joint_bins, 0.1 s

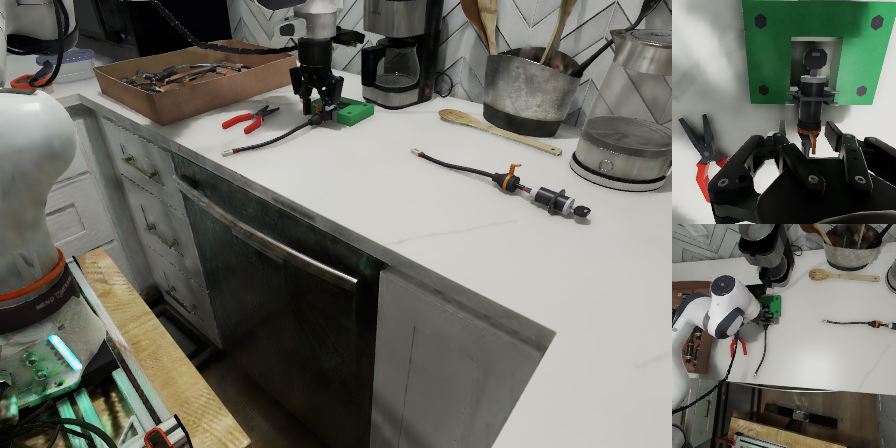R joints 70 64 -84 -95 65 97 149, 636 138 27, -1 1 -100, 15 -99 -1, 50. Camera 37 -607 392, 54 61 -58, 75 -67 -2

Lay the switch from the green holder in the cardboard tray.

128 129 128 128 129 127 128 29
